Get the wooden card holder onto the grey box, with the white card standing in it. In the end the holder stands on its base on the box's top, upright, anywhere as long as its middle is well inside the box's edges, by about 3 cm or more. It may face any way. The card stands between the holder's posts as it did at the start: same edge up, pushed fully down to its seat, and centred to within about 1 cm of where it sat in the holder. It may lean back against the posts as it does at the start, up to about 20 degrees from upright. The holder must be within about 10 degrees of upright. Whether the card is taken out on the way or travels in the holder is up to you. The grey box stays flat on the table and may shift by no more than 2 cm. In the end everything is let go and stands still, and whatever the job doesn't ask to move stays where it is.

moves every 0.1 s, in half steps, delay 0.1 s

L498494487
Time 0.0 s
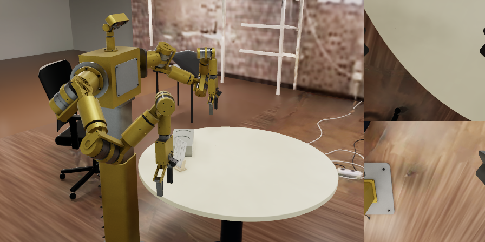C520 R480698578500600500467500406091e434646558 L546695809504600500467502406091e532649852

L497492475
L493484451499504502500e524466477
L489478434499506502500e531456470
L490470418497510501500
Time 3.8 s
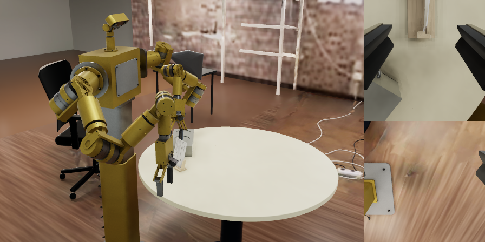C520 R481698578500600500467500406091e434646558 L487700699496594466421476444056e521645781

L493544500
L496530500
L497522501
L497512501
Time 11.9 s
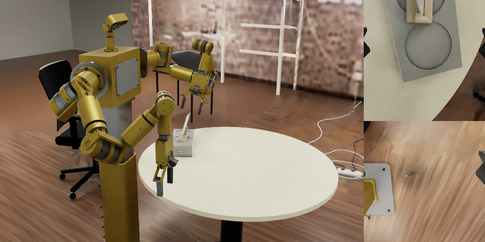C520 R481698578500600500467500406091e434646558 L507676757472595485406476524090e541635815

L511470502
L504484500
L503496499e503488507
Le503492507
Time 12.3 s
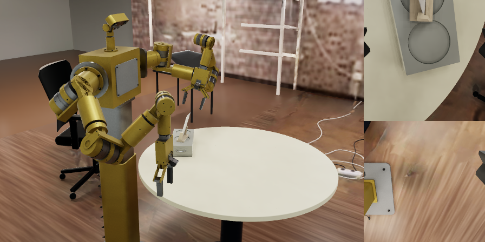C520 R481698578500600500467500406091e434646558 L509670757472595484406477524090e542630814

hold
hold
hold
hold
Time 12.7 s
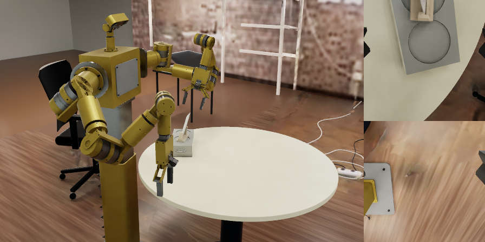C520 R481698578500600500467500406091e434646558 L509670758473595484406477523090e542630815

hold
hold
hold
hold
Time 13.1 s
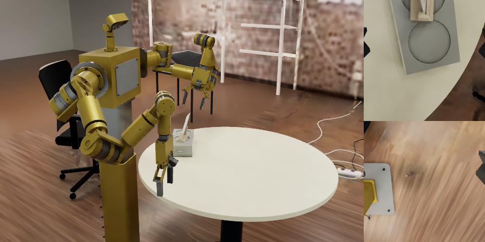C520 R481698578500600500467500406091e434646558 L509670758473595484406477523090e542630815

hold
hold
hold
hold
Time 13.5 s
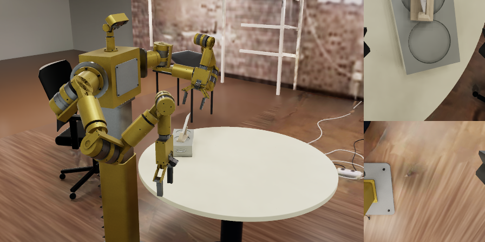C520 R481698578500600500467500406091e434646558 L509670758473595484406477523090e542630815

hold
hold
hold
hold
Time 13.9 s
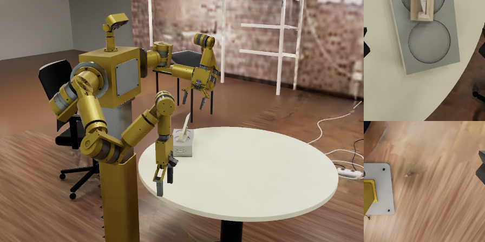C520 R481698578500600500467500406091e434646558 L509670758473595484406477523090e542630815

done
